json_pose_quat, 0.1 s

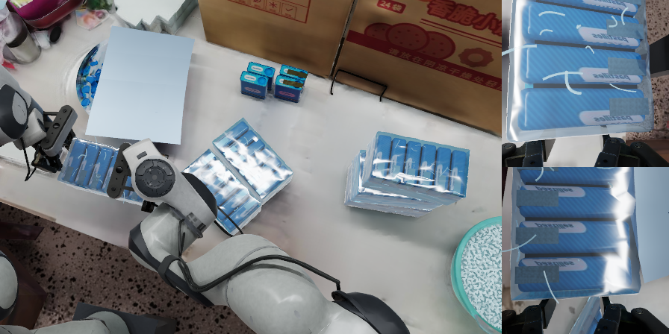R 408 235 186, 18 26 -95, 98 -5 17, 53. L 421 473 172, -23 -24 -94, -97 4 23, 53. Camera 199 -55 1237, 27 6 -96, 21 -98 0
{"right": {"position": [0.408, 0.235, 0.186], "rotation": [0.030, -0.708, -0.688, -0.155], "gripper": 0.053}, "left": {"position": [0.421, 0.473, 0.172], "rotation": [0.170, 0.692, -0.701, 0.003], "gripper": 0.053}}

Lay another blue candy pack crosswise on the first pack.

{"right": {"position": [0.425, 0.248, 0.219], "rotation": [0.070, -0.651, -0.734, -0.178]}, "left": {"position": [0.410, 0.408, 0.204], "rotation": [0.184, 0.733, -0.654, 0.042]}}
